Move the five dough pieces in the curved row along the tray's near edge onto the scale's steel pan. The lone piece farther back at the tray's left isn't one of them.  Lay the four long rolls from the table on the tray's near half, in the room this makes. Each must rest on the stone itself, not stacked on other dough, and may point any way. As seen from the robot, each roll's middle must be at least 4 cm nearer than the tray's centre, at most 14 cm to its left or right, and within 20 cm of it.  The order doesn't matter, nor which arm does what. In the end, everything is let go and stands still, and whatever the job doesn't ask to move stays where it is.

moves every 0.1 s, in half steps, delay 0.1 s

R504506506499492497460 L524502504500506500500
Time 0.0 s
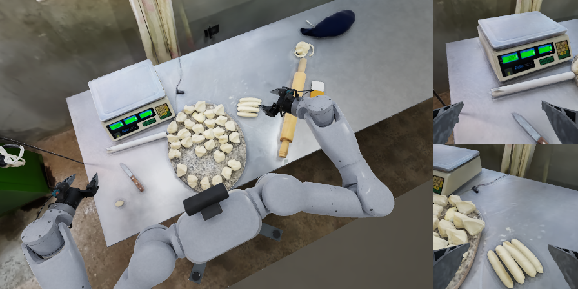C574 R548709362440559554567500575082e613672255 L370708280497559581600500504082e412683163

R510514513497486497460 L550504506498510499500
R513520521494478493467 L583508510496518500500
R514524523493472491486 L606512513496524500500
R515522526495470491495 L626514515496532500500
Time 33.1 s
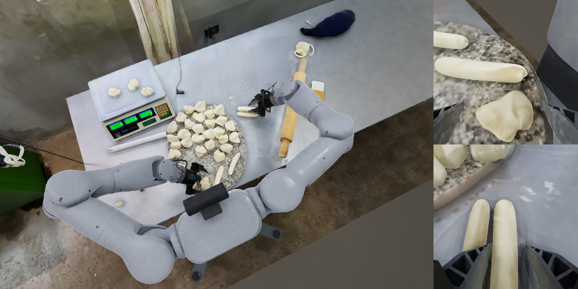C574 R539759374436576507510500599034e596668306 L485754276566575489482501402081e396648257

R501504498 L499506497e510492511
hold
hold
hold
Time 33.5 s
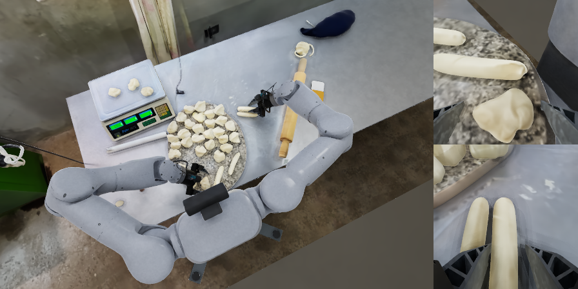C574 R539760374436576507510500599034e596668307 L485755275566575488482500402081e397648259

hold
R501502498498500499479 L500500500498498499463
R501502498498500499479 L500500500498498499463
R499500502500500500488 L500500500500500500476
R499500502500500500492 L500500500500500500484e507492505
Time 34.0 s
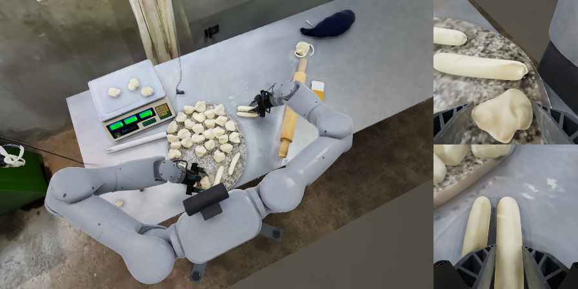C574 R539760373436576506510500599023e595668307 L485755275566574489483500401060e397648259

R499500502500500500492 L500500500500500500485e507492505
R499500502500500500492 L500500500500500500485
hold
R499480502 L497476501
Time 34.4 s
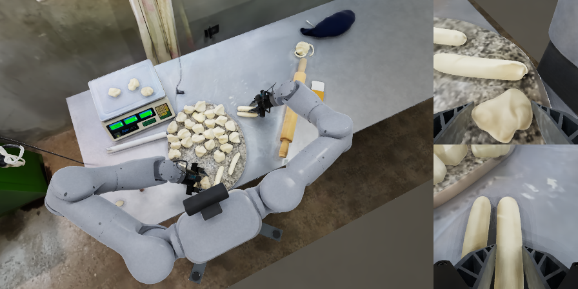C574 R539760373436577506510501600022e596668307 L485755275566574489483500402059e397646259

R499462502 L496452505
R497430503502498501490 L485424520502492501490
R496412500 L472408534502484501490
R475410476505486504490 L447416562503470499490
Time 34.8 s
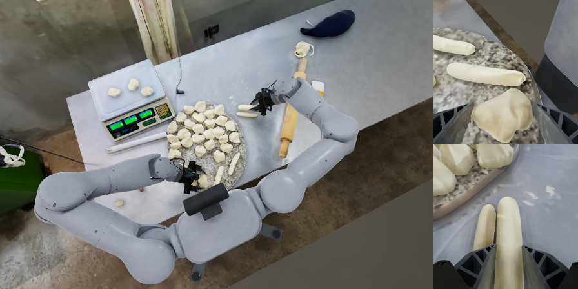C574 R539752372437578505509501600022e598666304 L483745277566575490487499401059e396640253

R457418447503474503490 L426432586503460499490
R443448421501468503490 L410456598502452501490
R436472411503466503490 L407470604504450502490e476512440
R436490401501462503490 L406478601502448501490e477520451
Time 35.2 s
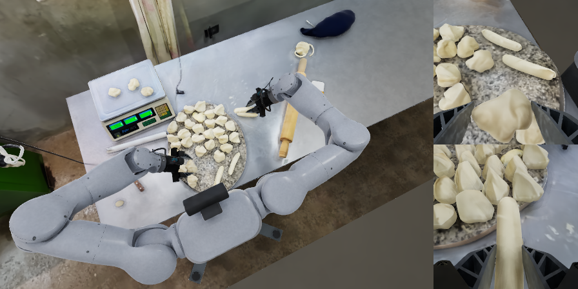C574 R531740360437577494490500600022e602665298 L468733294566575510516499401059e391635238

R435490403499460502490 L408476602503446499490
R436492401499458502490 L406478601503444499490
R433492402501456503490 L406476601503444499490
R432492399499456502490 L406476601502444501490
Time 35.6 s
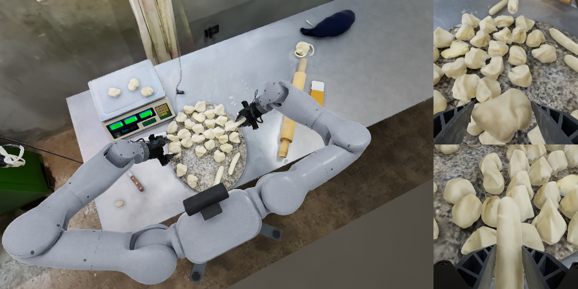C574 R518740340441577476463500593022e602664299 L448729315557574535553499415059e388638231

R435494398500456500490 L406476601502444501490
R436496396500456500490 L407478599502444501490e497512512
R436496396499456502490 L408480598501444503490e499514522
R436496396499456502490 L410478598502446501490
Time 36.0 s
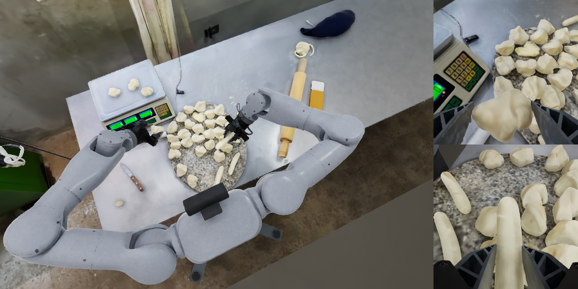C574 R505739320450577460437500578022e597664305 L428724335537575556584500445059e388640233

R436498396500458500490 L412478599502448501490
R436498396500460500490 L410482598502450501490
R438496397500460500490 L412486599502452501490
R444520406498464499490 L412498599499456502490
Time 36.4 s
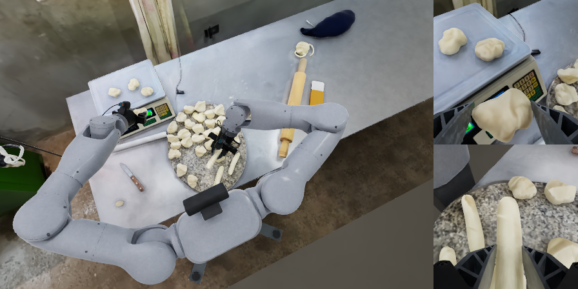C574 R493739299463577448418500557022e587663315 L409720355513574566598499482059e390641242

R451544416498468499490 L414508598499460502490
R473564447498480499490 L431532579501470503490
R490570474498492499490 L448554560501478503490
R498556488 L473558532500490500490
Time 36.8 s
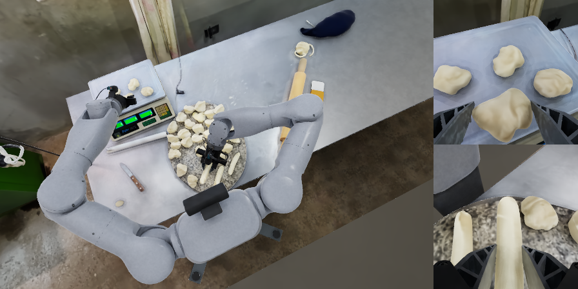C574 R484748287472577442409499542022e573666324 L392724372495574567600500508059e395646256

R501540492 L494548515
R499520497 L500524504
R501506498 L504508502
L503498503
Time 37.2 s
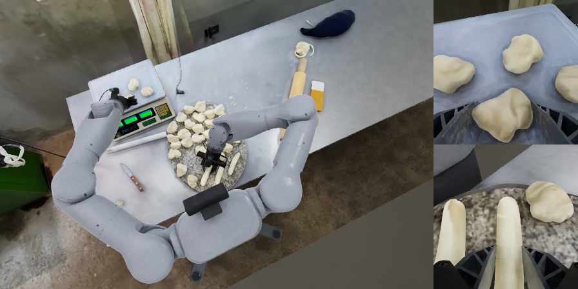C574 R485755286473577442409500542022e570669325 L390732375493574566599500511059e397651261

L503498503
L503498503e507492505
L503498503e507492505
hold
hold
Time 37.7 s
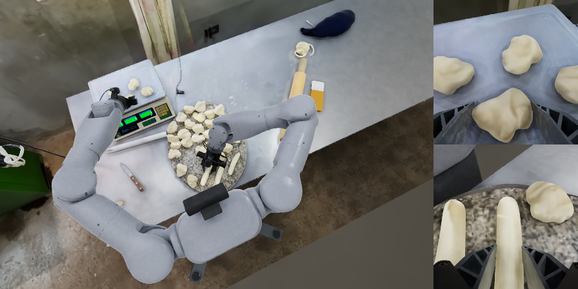C574 R485755286473577442409500542022e570669325 L390732375493574567599500511059e398651261

hold
R500498500500500500514 L502498501500500500524
R500498500500500500514 L500498500500500500524
R500480500500500500509 L504476495500500500517
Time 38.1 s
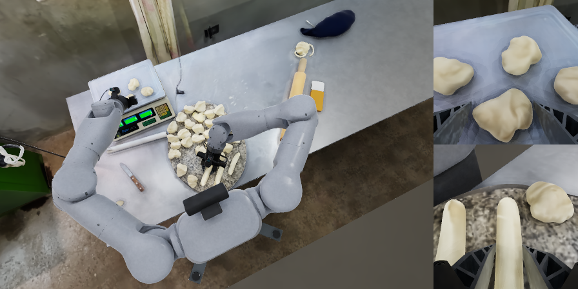C574 R485755286473577442409500542029e570669325 L390732375493574567599500510072e398650261

R499462502 L507454490
R508442517502504501500 L521436466500508500500e491444461
R520430528502508501500 L540432443500516500500e480438439
R540442559502520501500 L558460416500532500500
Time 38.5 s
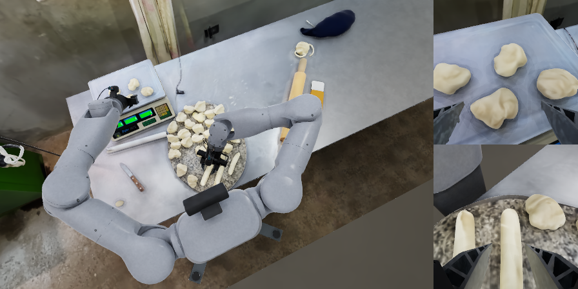C574 R486746286473576441410501543034e575666322 L394723371496574567600500506081e396644256

R559460582502532501500 L572488398500546500500
R571480594502542501500 L575514386498552499500
R575492595502544501500 L576516389501554498500
R576498596500548500500 L573518392501554498500
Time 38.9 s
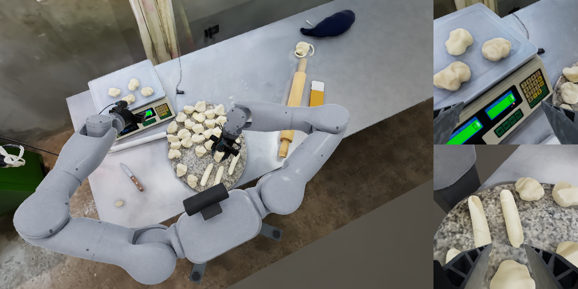C574 R498739302461577449421500561034e591663311 L410721351519574564596501471081e391638240

R576500596500550500500 L572518394499556497500
R577500594500550500500 L570518397498556499500e483516449
R580500593500550500500 L569518401500554500500e486520457
R580498593500550500500 L572514403501556498500
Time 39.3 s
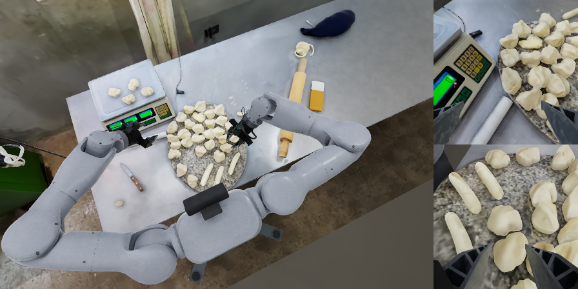C574 R513739320446576465445500584034e603665297 L425725329544575550575501434081e387639229

R579498595500550500500 L571518400499556497500
R579500595500550500500 L571520400498556499500
R579500595501550498500 L573520396500558500500
R578504592501546498500 L575524395500556500500e495510496
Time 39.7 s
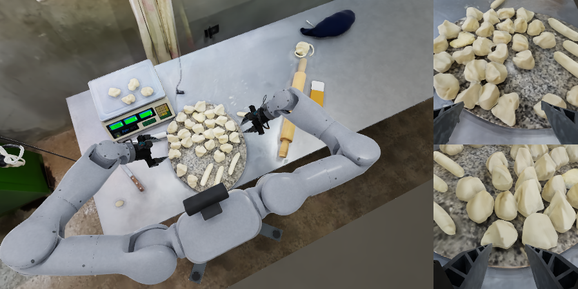C574 R528739339437576485477501597034e608666287 L441729308561575527540500409081e386641226

R576506591502542501500 L576530393498554499500e496512505
R569510582500536500500 L573530401499548497500
R561512570498528499500 L565532408498542499500
R545512552499520497500 L550528428498530499500
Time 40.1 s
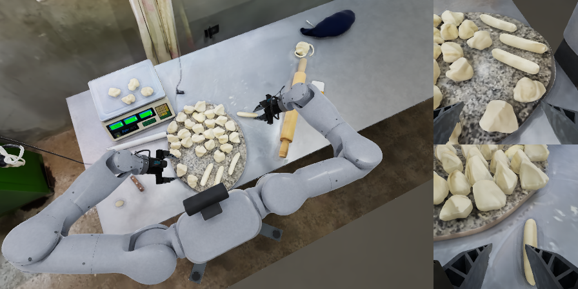C574 R543740357435576503505500600034e609667285 L455735287566575503504501400081e386642227

R535512539501514498500 L540522448498520499500
R518508519500508500500 L520510474500510500500
R507506505 L507504490
hold
